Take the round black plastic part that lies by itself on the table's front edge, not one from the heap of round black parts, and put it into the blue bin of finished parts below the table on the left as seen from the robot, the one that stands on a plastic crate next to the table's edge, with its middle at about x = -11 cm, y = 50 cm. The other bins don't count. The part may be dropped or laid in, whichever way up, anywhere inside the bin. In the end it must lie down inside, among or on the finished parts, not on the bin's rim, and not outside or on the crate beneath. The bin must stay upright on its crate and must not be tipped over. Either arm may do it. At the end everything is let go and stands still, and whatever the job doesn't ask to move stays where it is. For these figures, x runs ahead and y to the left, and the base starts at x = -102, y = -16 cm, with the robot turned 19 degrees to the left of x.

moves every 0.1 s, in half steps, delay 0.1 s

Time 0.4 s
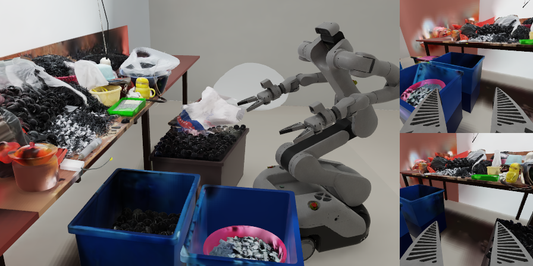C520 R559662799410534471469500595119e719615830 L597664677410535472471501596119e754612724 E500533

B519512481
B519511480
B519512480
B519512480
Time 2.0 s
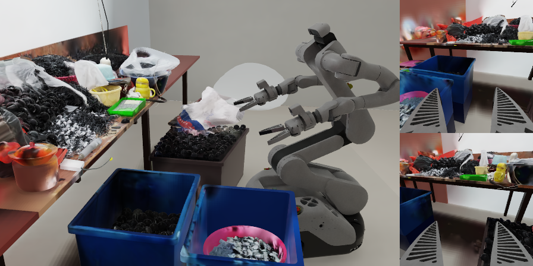C520 R551662801407534485484500599119e714615807 L570664674407535487486501599119e732612697 E500533

B519512481
B519512481
B519512481
B519512480
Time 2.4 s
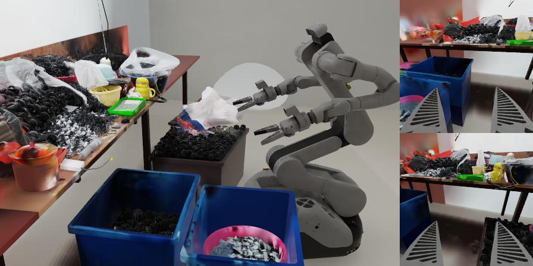C520 R549662801406534489488500599119e712615801 L563664674407535490490501599119e726612691 E500533

B519512480
B519512480
B519512481
B519512481
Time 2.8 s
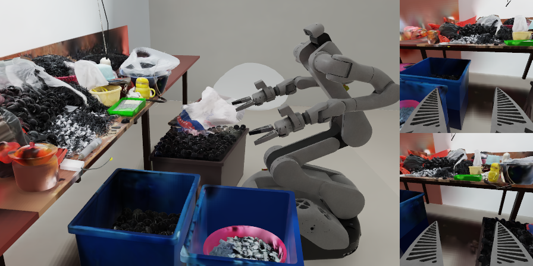C520 R547662802406534493492500600119e710615796 L556664675406535494494501600119e720612685 E500533

B519512481
B519512481
B519512481
B519512480
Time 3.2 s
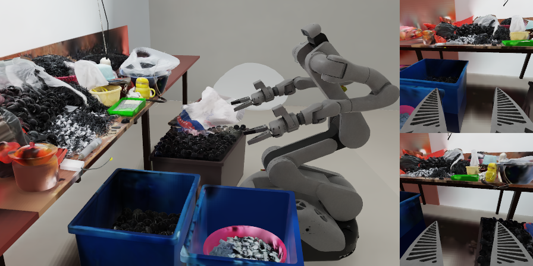C520 R545662803406534496496500600119e708615790 L549664675406535497497501600119e713612679 E500533

B519512480
B519512480
B519512481
B518512481
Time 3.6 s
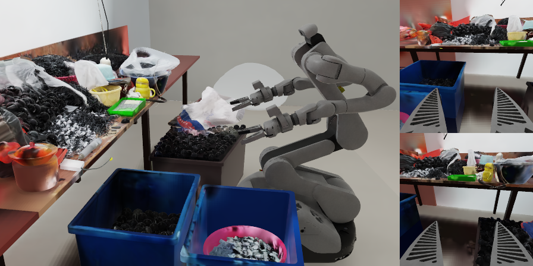C520 R543662803406534500500500600119e705615785 L542664676406535501501501600119e706612673 E500533

B518512481
B518512481
B518512481
B519512480
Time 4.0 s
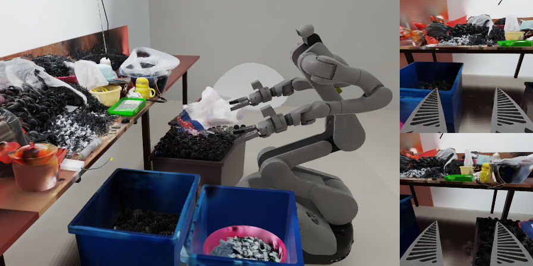C520 R542662804406534503503500600119e703615780 L536664677406535504505501600119e700612668 E500533

B519512480
B519512480
B519512481
B518512481
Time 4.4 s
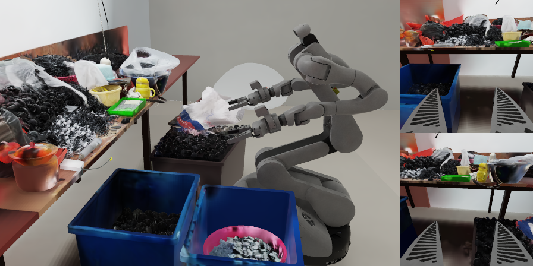C520 R540662805406534507507500600119e700615774 L529664678407535508509501600119e692612663 E500533

B518512481
B518512481
B518512481
B519512481
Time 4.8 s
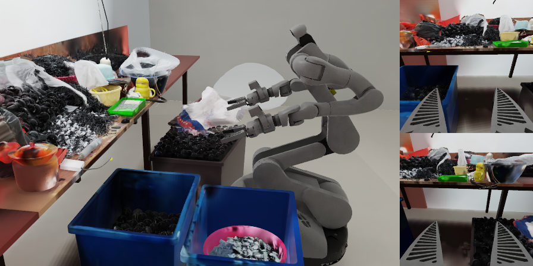C520 R538662806406534511511500599119e697615769 L522664680407535512513501599119e685612659 E500533

B519512480
B514510486
B510508492
B506505496
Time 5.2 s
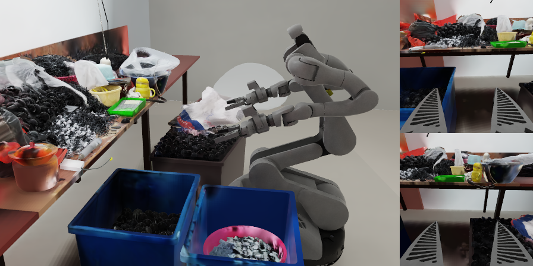C520 R536662807407534514515500599119e694615765 L516664681407535515516501599119e678612655 E500533

hold
hold
hold
hold
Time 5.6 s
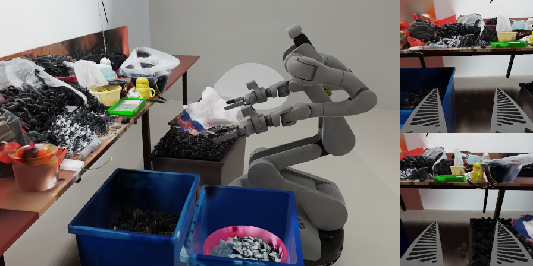C520 R535662807407534514515500599119e693615764 L515664681407535515516501599119e676614654 E500533

hold
L476498512
L451496524
L434488533500504502500
L430486533
L428484534
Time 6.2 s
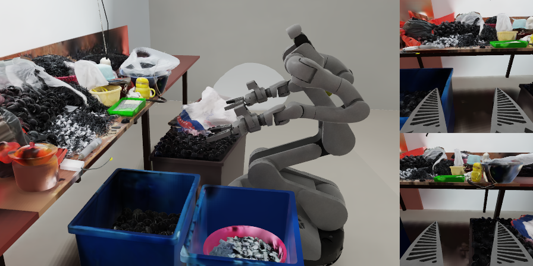C520 R535662807407534514515500599119e693615764 L507664686408536516517500598119e668626653 E500533

L428484534501502504500
L428484532
L428488532500502502500
L428486532500504502500
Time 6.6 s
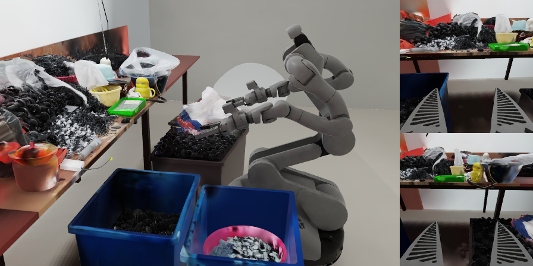C520 R536662807407534514515500599119e693615764 L493663693408535518519500598119e652644654 E500533

L428486532
L428486534
L428486530501502504500
L430486529
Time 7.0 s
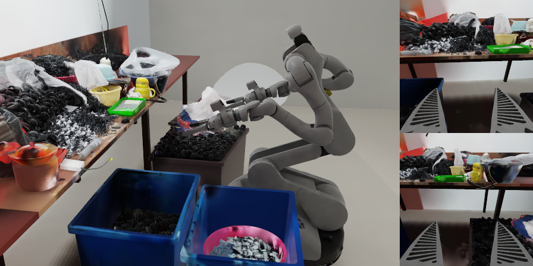C520 R536662807407534514515500599119e693615764 L480662699408534520521499598119e633655657 E500533

L432490533500502502500
L430488531
L430488529498502502500
L430486529
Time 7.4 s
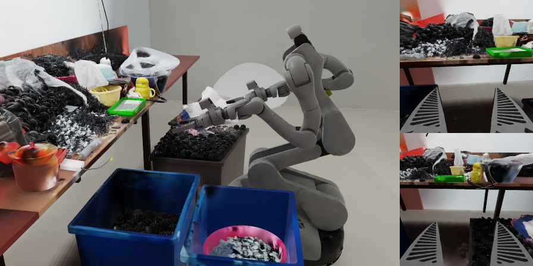C520 R536662807407534514515500599119e693615764 L467661706408533521522499597119e616661660 E500533

L430488531500502502500
L430488531
L430488533500504502500
L430488531
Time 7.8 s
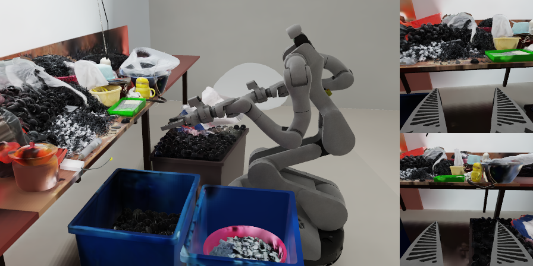C520 R536662807407534514515500599119e693615764 L453660713408533523524500597119e601662664 E500533

L432486533
L431484535502502502500
L430484531
L430484533500504502500
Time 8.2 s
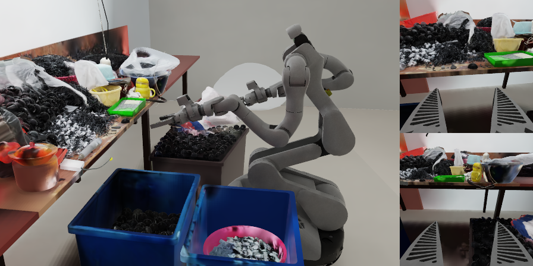C520 R536662807407534514515500599119e693615764 L440659719409533524526499597119e587661667 E500533

L431482535
L431482535
L437484534503502504500
L459486521
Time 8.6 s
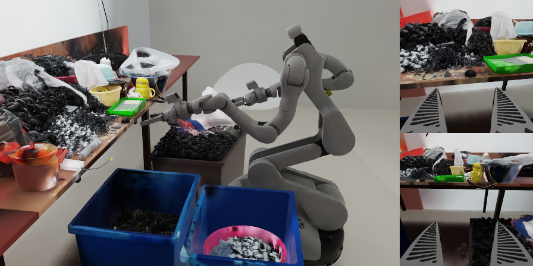C520 R536662807407534514515500599119e693615764 L427658725409532526527499596119e575658671 E500533

L466488518
L467490520
L469488519500502502500
L474488516
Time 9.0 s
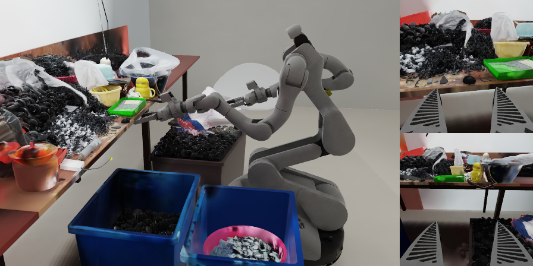C520 R536662807407534514515500599119e693615764 L420657729409531527528499596119e569655673 E500533

L478490514
L482492511
L485492510
L489494508
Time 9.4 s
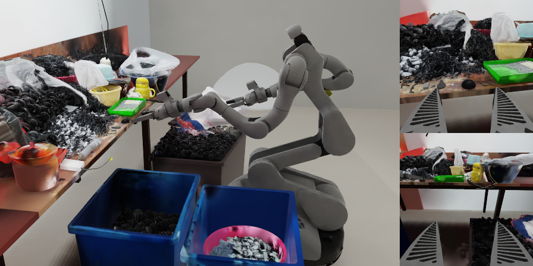C520 R536662807407534514515500599119e693615764 L416656731409531527528499596119e566654674 E500533

L489494508
L489494508
L489492508500502500500
L491492506
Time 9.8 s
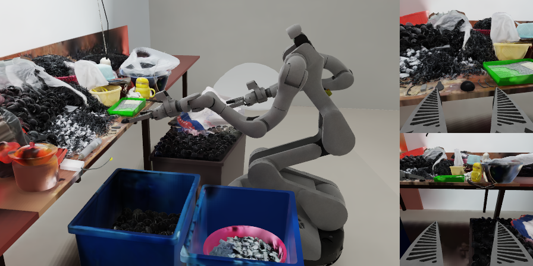C520 R536662807407534514515500599119e693615764 L414656732409531527529499596119e564653675 E500533

L496494503
hold
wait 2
L489502506500500500495
L479506509500500500495
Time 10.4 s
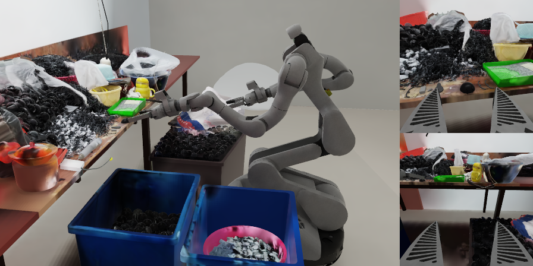C520 R536662807407534514515500599119e693615764 L413656732409531528529499596118e563652675 E500533

L468510513502500502490
L460512516502500502490
L458514515500500500490
L457512513500500500490
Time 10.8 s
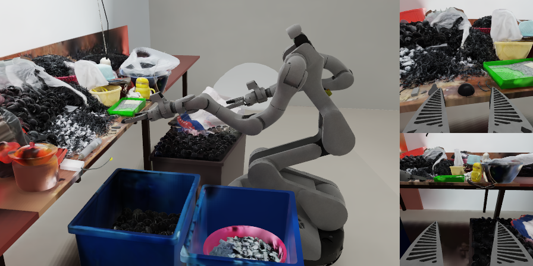C520 R536662807407534514515500599119e693615764 L407660735409531528529499596103e559650676 E500533

L465508510500500502490
L473506506500500502490
L481502505502500502490
L485500504502500500490
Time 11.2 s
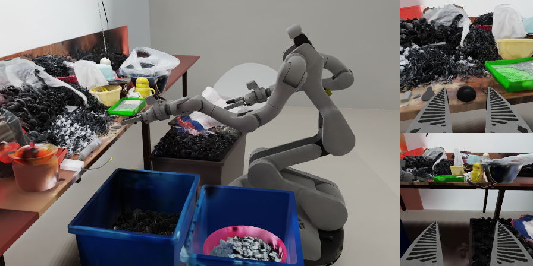C520 R536662807407534514515500599119e693615764 L401662737409531528529499596086e554646677 E500533

L490500504500500500491
L492498503500500502495
L496498503500500502490
L498498500500500500490
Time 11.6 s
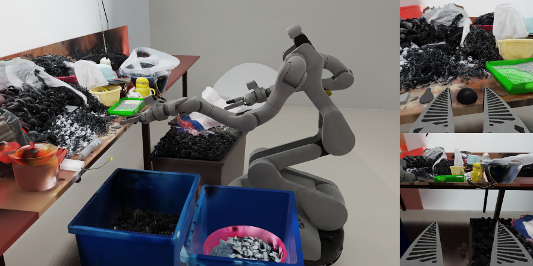C520 R536662807407534514515500599119e693615764 L399663737409531528529499596072e553645677 E500533

L500498500500500500490
L500498502500500500490
L500498502500500500490
L500500500500500500490
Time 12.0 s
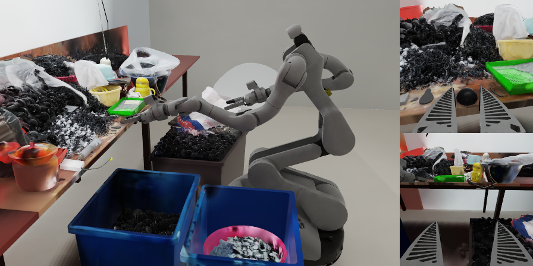C520 R536662807407534514515500599119e693615764 L399662737409530528529499596054e553645677 E500533

L500500500500500500490
L500500500500500500490
L500500500500500500490
L500500500500500500490
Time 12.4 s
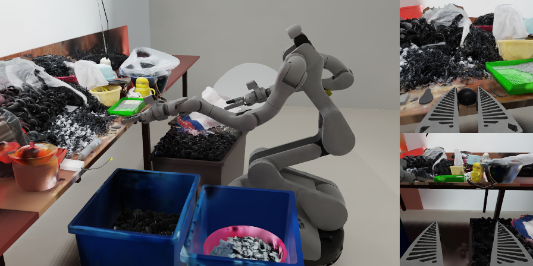C520 R536662807407534514515500599119e693615764 L399662737409530528529499596043e553645677 E500533

L500500500500500500495
L500500500500500500495
L500494500500500500495
L500488500500500500505
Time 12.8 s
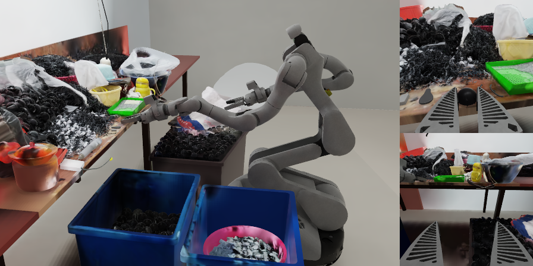C520 R536662807407534514515500599119e693615764 L399662737409530528529499596043e553645677 E500533

L500474500
L500466500
L504456497
L508450497
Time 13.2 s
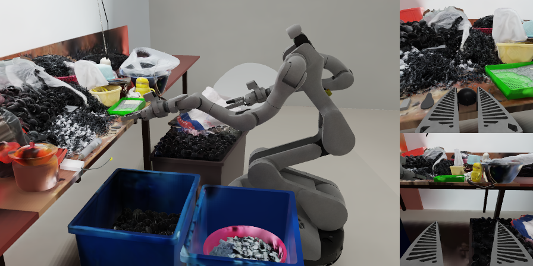C520 R536662807407534514515500599119e693615764 L399657737409531528530499596043e552645678 E500533

L504466497
L500488498
hold
hold
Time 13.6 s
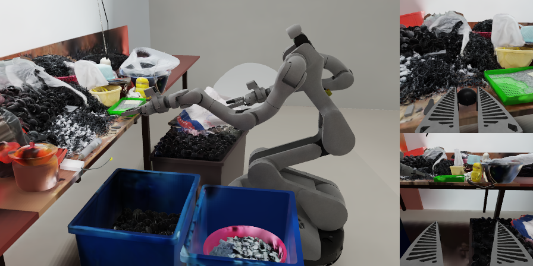C520 R536662807407534514515500599119e693615764 L400652737409530529530499595043e552645678 E500533

L511500478500498498500
L524500458499496496500
L531506442499494496500
L534512436499492494500
L536516433499492494500
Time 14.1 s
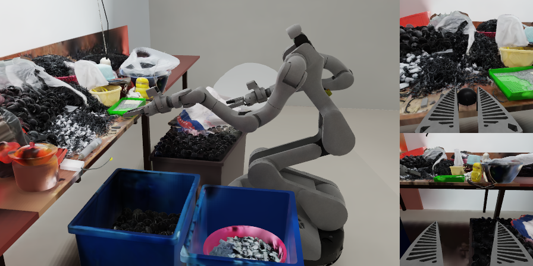C520 R536662807407534514515500599119e693615764 L404652729409532526527498596043e555647675 E500533

L534518434499494494500
L532522434499494494500
L532522436499494494500
L532522436499494494500
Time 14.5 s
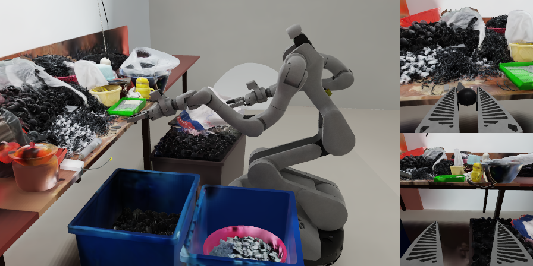C520 R536662807407534514515500599119e693615764 L411654715409536521522498598043e561651671 E500533

L530524434499494494500
L528526437499494496500
L528528437499494496500
L528530437499494494500
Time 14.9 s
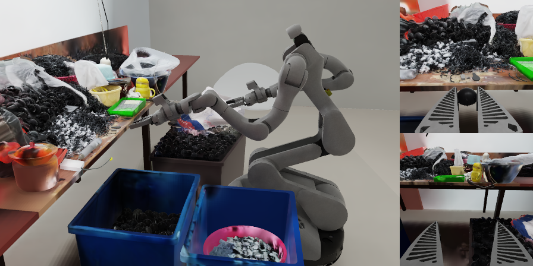C520 R536662807407534514515500599119e693615764 L416658702409538516517498599043e566653667 E500533

L527530439499494494500
L525530439499494494500
L524534437499494494500
L522534438499494494500
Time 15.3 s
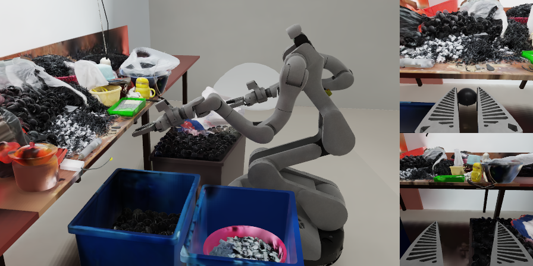C520 R536662807407534514515500599119e693615764 L421663688410542512512498599043e571655662 E500533

L523534440499494494500
L521534440499494494500
L521536440501494494500
L519538440501494494500
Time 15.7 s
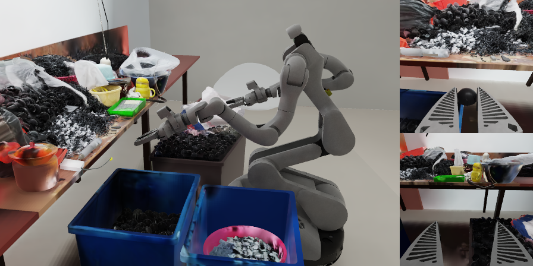C520 R536662807407534514515500599119e693615764 L425670675411545507507498600043e576656658 E500533

L519540440499494494500
L517540441499494494500
L513540441499494496500
L513542441499494496500
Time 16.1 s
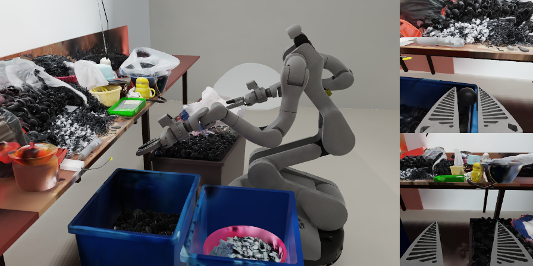C520 R536662807407534514515500599119e693615764 L428677663413549503502498600043e580657655 E500533

L513544441499494494500
L509544442499494494500
L507544444499494496500
L507546444499494496500
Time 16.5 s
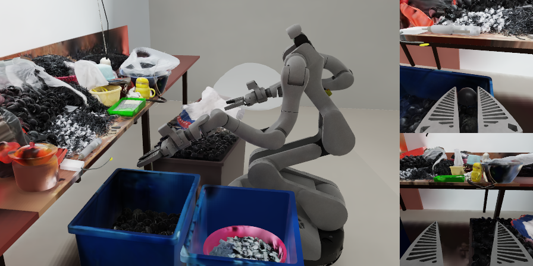C520 R536662807407534514515500599119e693615764 L430686650414552498497498600043e583657652 E500533

L506548446499494496500
L504550447499494496500
L502546451499494496500
L501530467
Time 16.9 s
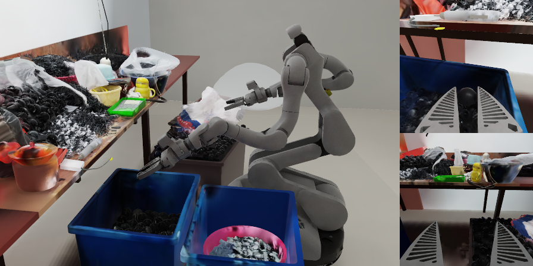C520 R536662807407534514515500599119e693615764 L431695639416554494492499600043e584656649 E500533

L498522476500498498500
L496522474500496498500
L496522476
L497516478500498498500
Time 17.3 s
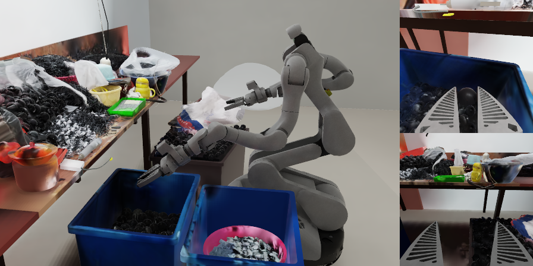C520 R536662807407534514515500599119e693615764 L431701634417556492490499600043e584656648 E500533

L497514480
L495508485
L496506488500498500500
L496506490
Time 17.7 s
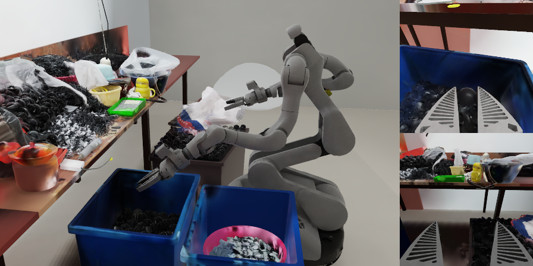C520 R536662807407534514515500599119e693615764 L431704631418557492489499599043e583655647 E500533

L498506490
L498506490
L498506490500498500500
L499504492
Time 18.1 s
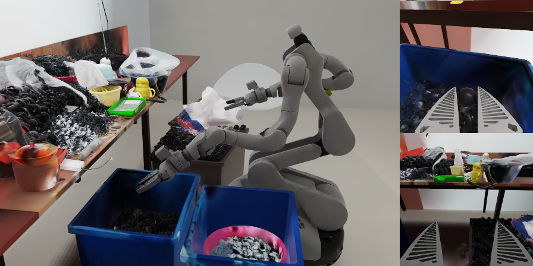C520 R536662807407534514515500599119e693615764 L431706629419557491489499599043e583655647 E500533

L497498494
L497498496
L497498496
L497498496
hold
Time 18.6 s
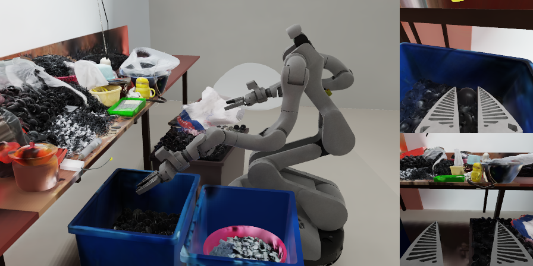C520 R536662807407534514515500599119e693615764 L431706629419557491488499599043e583655647 E500533

hold
hold
L500498500500500500536
L500498500500500500536
L500500500500500500521
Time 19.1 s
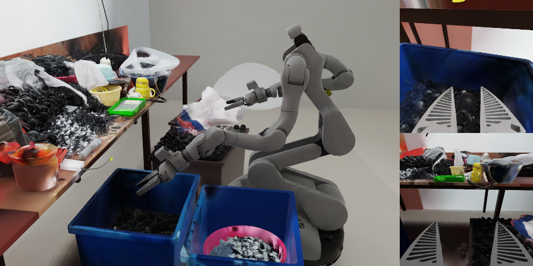C520 R536662807407534514515500599119e693615764 L431706629419557491488499599066e582655647 E500533

hold
hold
hold
hold
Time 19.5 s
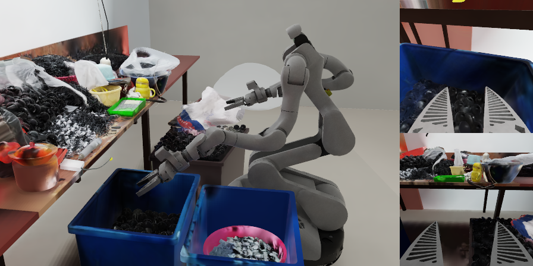C520 R536662807407534514515500599119e693615764 L431706629418557491488499599077e583655647 E500533

L508480501500500500519
L516458501500500500519
L529434505500500500534
L537418506500500498526
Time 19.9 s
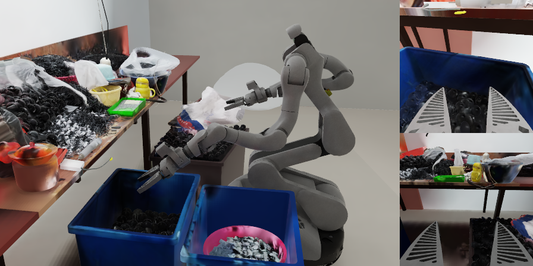C520 R536662807407534514515500599119e693615764 L432699629418557490488499599100e583655647 E500533

L539416506500500498514
L537418506
L521456507
L507488505
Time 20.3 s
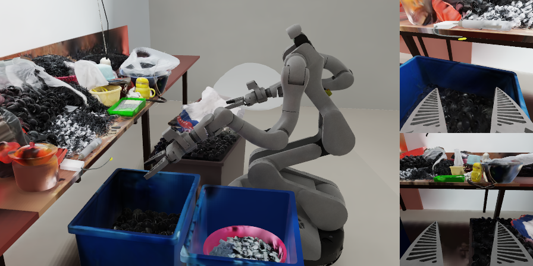C520 R536662807407534514515500599119e693615764 L439683629419557490487500599119e585655645 E500533

L501502506
L501502506
L501502504
L501502504
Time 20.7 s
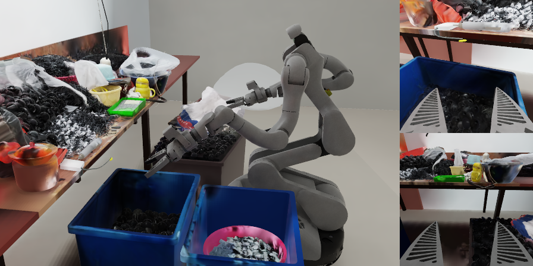C520 R536662807407534514515500599119e693615764 L440683629419557490487500599119e585655645 E500533

L501502504
hold
hold
hold
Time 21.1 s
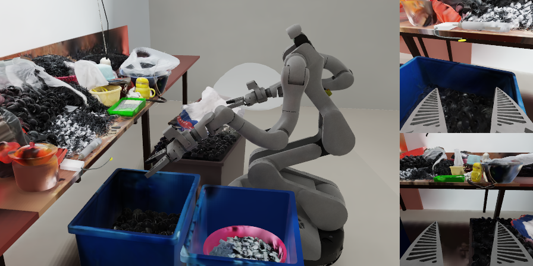C520 R536662807407534514515500599119e693615764 L440683629419557490487499599119e585655645 E500533

hold
hold
hold
hold
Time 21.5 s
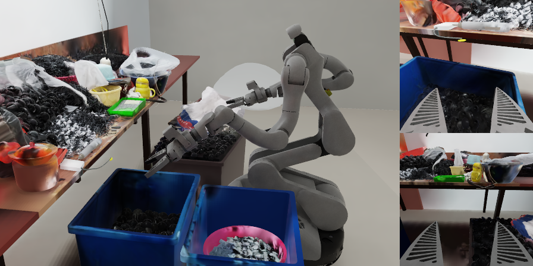C520 R536662807407534514515500599119e693615764 L440683630419557490487499599119e585655645 E500533

done
